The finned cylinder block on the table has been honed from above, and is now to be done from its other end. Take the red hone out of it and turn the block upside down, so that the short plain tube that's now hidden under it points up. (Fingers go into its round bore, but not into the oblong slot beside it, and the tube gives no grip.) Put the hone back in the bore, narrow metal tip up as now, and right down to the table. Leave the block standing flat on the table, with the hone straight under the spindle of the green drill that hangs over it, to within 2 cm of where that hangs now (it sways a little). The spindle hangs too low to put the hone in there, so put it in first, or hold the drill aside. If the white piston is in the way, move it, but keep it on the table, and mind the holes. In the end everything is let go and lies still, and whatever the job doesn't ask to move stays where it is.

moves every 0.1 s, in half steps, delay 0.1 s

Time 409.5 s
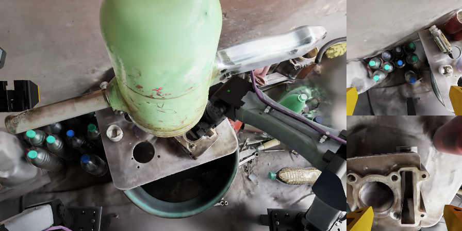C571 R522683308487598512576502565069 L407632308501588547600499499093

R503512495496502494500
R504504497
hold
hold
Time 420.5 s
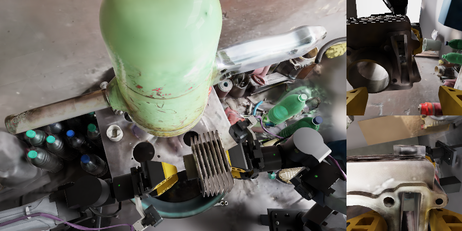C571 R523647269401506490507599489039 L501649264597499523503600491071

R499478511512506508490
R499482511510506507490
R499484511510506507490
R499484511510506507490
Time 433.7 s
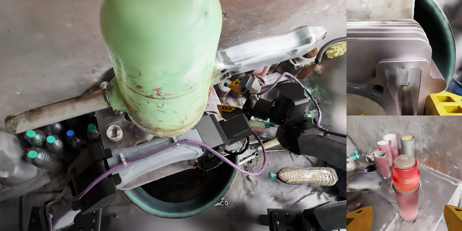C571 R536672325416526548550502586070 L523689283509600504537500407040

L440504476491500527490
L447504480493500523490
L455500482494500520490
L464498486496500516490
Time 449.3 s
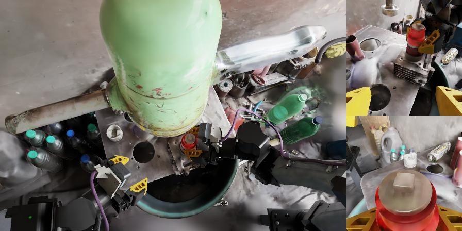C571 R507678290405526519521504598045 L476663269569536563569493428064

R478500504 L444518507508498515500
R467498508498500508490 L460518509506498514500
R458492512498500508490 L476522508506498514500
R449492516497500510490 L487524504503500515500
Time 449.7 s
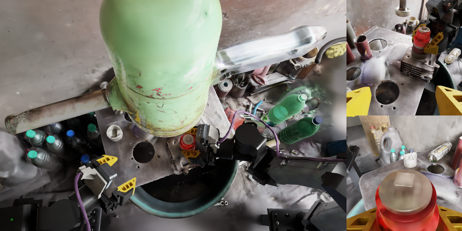C571 R506680291405524519521503598045 L469662270568536564570495429064

R444492516495500509490 L492516503504502509500
R447492516494500508490 L494512504505502507500
R459492510493500505490 L495510502504502506500
R464494509493500505490 L496510500
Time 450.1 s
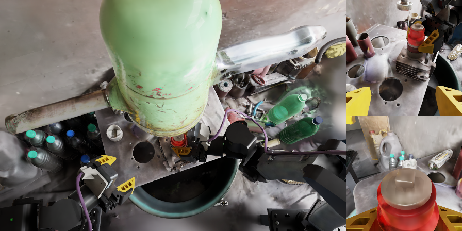C571 R499680293404520520520501598045 L468663270566537565570498429064

R467494508491500504490 L498512499
R464494509493500505490 L498510499
R468494506492498503490 L500510500
R470494505492498503490 L500506500
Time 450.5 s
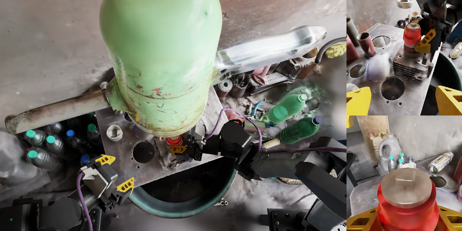C571 R496680294404519520521501598045 L467664270566538565570500428064

R470494505492498503490
R470494507492498503490
R470494505492500503490
R473494504490500502490
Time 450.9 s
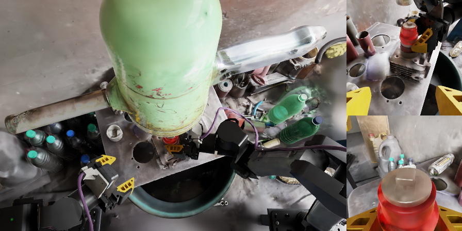C571 R494680295404518520520501598045 L467664270566538564569501428064

R477494502491500500490
R479494502491498500490
R481496502491498500490
R481494502491498500490
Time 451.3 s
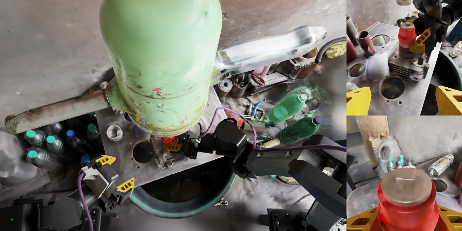C571 R493680295404518520521501598045 L467664270566538564569501428064

R484496501491498500490
R484494501491498500490
R485496499493498501490
R489496499
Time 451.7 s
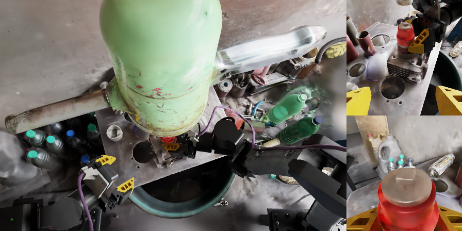C571 R492679296404519520521503598045 L467664270566538564570501428064

R495496497
R497496496
R497496496
R497496496
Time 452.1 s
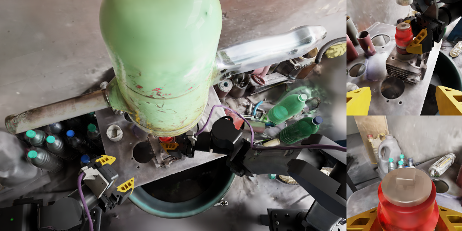C571 R491679296404519520521504598045 L467664270566538564570501428064

R497496496
R500498496
R500498496
R500498496
R500496496
R500498496
R500498496
R500498496499498502530
R499498497499498502530
R502506496498500499523
R519554498489504483500
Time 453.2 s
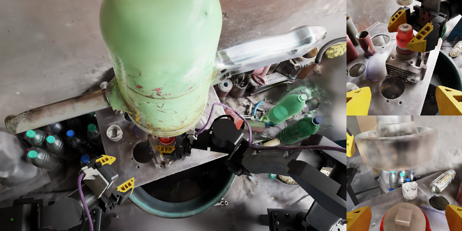C571 R488672296402509519519502598073 L467664270566539564570501428064

R523574498484504474500
R523576498484504474500
R533568497484506474500
R541558494486506475500
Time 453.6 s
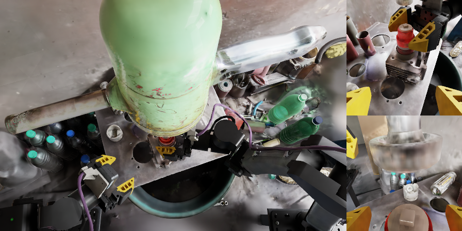C571 R489672295402508518518502598074 L467664270566538564570501428064

R563536492489510474500
R581516495493512474500
R577512499495512475500
R578514497493514474500
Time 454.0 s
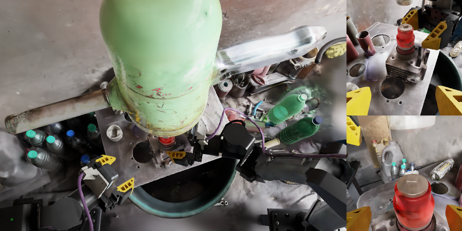C571 R498673292403515521521503598074 L467664270566538564570501428064

R575524494490512470500
R579528491488512467500
R557532498490510472500
R564528494489512469500
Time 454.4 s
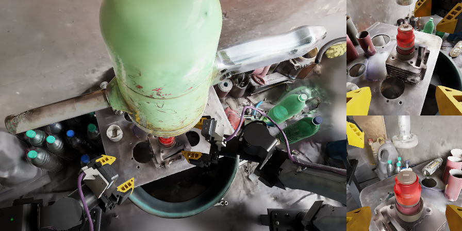C571 R508666291405518525526500597074 L467664270566538564570501428064

R575528489484514465500
R574524491486514466500
R558524496488512471500
R535554498483508471500
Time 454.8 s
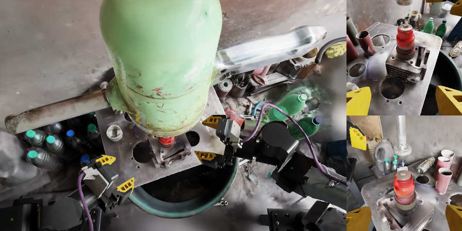C571 R516661289407522529529499596074 L467664270566538564570501428064

R523564503482506473500
R518552505487506477500
R515542506491506482500
R514536507492506485500
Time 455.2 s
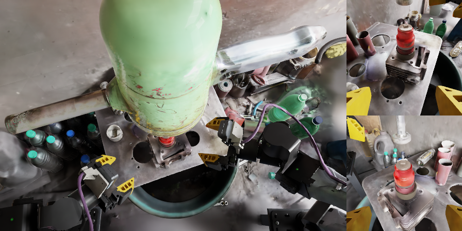C571 R518663288408528529530500595074 L467664270566538564570501428064

R512532506492506485500
R512530506493506487500
R509524505494504490500
R504514505496502494500
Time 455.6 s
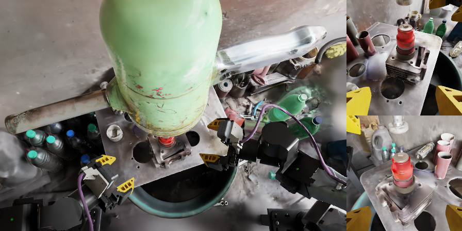C571 R519666289410532529531501595074 L467664270566538564570501428064

R501508503
hold
hold
R496496503
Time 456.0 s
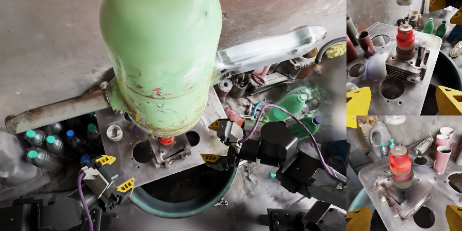C571 R520668289411536530532501595074 L467664270566538564570501428064

R496496503
R496496503
R497496501
R497496501
hold
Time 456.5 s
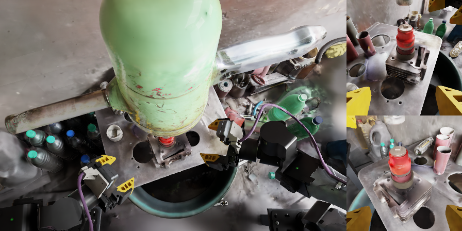C571 R520668289411536530532501595074 L467664270566538564570501428064

hold
hold
hold
hold
hold
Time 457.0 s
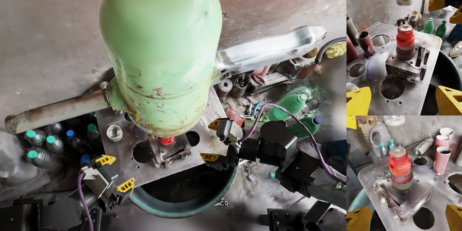C571 R520667289411535530532501595074 L467664270566538564570501428064

hold
hold
hold
hold
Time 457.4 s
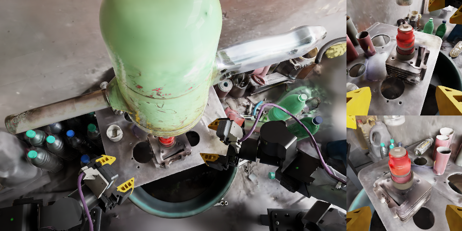C571 R520667289411536530532501595074 L467664270566538564570501428064

hold
hold
hold
hold
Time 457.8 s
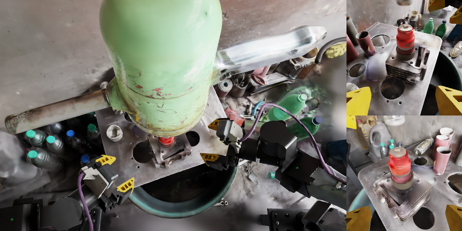C571 R520667289411536530532501595074 L467664270566538564570501428064

done
